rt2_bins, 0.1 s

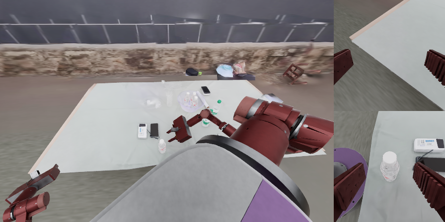R 329 -303 229, 36 60 -71, 85 -52 0, 61. L 641 412 191, 80 1 -60, 0 -100 -1, 92. Base. Head -40 48. Camera 46 -39 927, 51 -43 -74, -64 -77 0

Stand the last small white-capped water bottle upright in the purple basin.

0 130 131 123 128 128 128 87 128 128 128 128 128 128 0 128 128 128 128 128
